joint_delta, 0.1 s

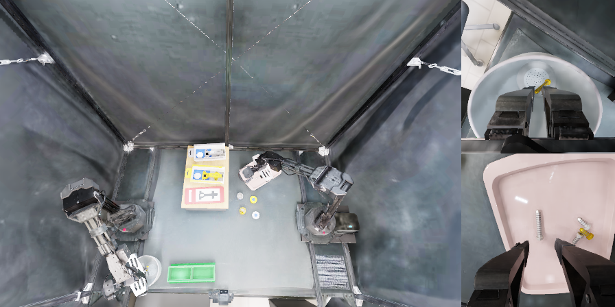R joints -42 14 19 0 57 -69, 254 -192 42, -2 -1 -100, 90 44 -2, 27. L joints -62 -8 44 1 54 86, -227 350 66, 1 0 -100, 86 51 1, 8. Camera -164 1 1135, 44 -2 -90, 1 -100 3

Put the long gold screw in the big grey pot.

R500500500500500500501 L501504500498503507492
